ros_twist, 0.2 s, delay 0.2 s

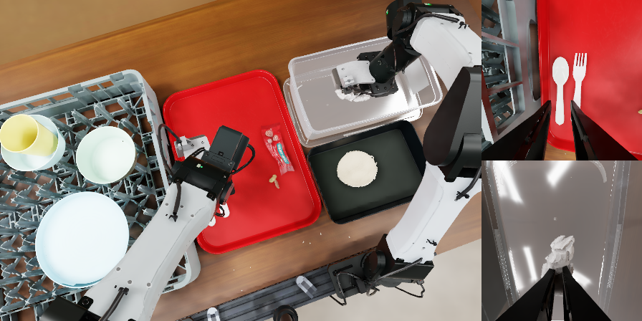R 388 -378 41, 1 22 -98, 99 -11 -1, 10. L 287 45 72, 23 13 -96, 1 -99 -13, 30. Camera 161 -5 751, 21 -7 -97, -33 -95 -1

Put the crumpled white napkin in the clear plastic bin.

right_twist: {linear: {x: -0.001, y: 0.002, z: 0.000}, angular: {x: 0.00, y: 0.00, z: 0.00}}
right_gripper: {position: 0.000}
left_twist: {linear: {x: 0.001, y: 0.001, z: 0.002}, angular: {x: 0.00, y: 0.00, z: 0.00}}
left_gripper: {position: 0.029}
